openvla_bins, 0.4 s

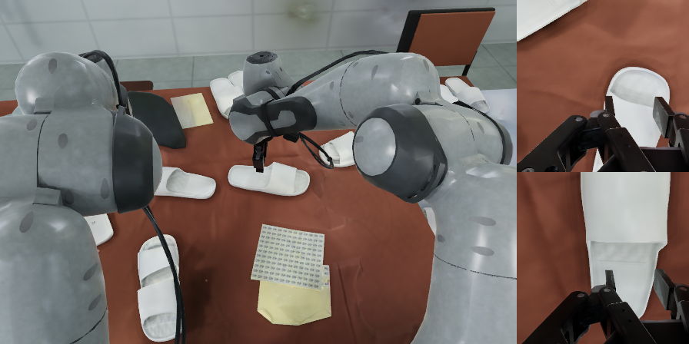R 7 -25 1058, 0 66 75, -14 74 -66, 42. L -348 -17 1011, -1 62 78, -2 -78 62, 41. Camera 860, 0 -66 -75

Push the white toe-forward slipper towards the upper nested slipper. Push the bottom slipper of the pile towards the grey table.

125 128 130 128 128 128 123 125 127 147 122 139 141 123
